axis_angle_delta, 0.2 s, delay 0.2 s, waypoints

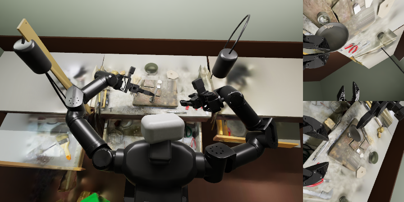R 415 -156 240, 53 38 -76, 59 -81 1, 58. L 483 50 164, -4 -89 -45, -55 -36 75, 4. Camera -132 16 1151, 50 3 -87, 5 -100 -1

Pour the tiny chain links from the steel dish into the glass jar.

right position: 0.0 0.0 0.0; rotation: -0.54 0.71 0.45 0.8; gripper: 6.0
left position: 0.1 0.5 -0.2; rotation: -0.87 0.49 -0.02 2.1; gripper: 0.0
